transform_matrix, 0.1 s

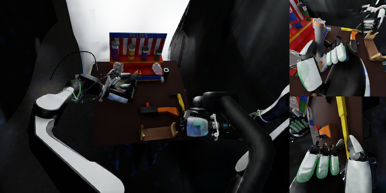R 320 -210 12, 25 0 -97, 5 -100 2, 13, tips 46 91 66, 47 54 70, 21 76 6, 35 73 -11, 48 72 -25. L 510 38 98, 80 -56 -19, -58 -66 -48, 20, tips 31 -93 72, 31 -46 74, 20 -73 13, 36 -71 1, 49 -73 -16. Camera -34 159 800, 52 -20 -83, -16 -98 13
right matrix: 0.966 0.052 0.254 0.320 0.055 -0.998 -0.004 -0.210 0.253 0.018 -0.967 0.012; gripper: 0.013; thumb: 0.046 0.091 0.066; index: 0.047 0.054 0.070; middle: 0.021 0.076 0.006; ring: 0.035 0.073 -0.011; little: 0.048 0.072 -0.025
left matrix: -0.142 -0.577 0.805 0.510 -0.491 -0.665 -0.563 0.038 0.859 -0.475 -0.189 0.098; gripper: 0.020; thumb: 0.031 -0.093 0.072; index: 0.031 -0.046 0.074; middle: 0.020 -0.073 0.013; ring: 0.036 -0.071 0.001; little: 0.049 -0.073 -0.016

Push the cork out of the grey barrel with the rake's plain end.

right matrix: 0.966 0.052 0.254 0.320 0.054 -0.999 -0.003 -0.210 0.254 0.016 -0.967 0.016; gripper: 0.023; thumb: 0.046 0.092 0.067; index: 0.047 0.053 0.070
left matrix: -0.368 -0.582 0.725 0.494 -0.578 -0.468 -0.669 0.045 0.728 -0.665 -0.165 0.105; gripper: 0.000; thumb: 0.032 -0.094 0.072
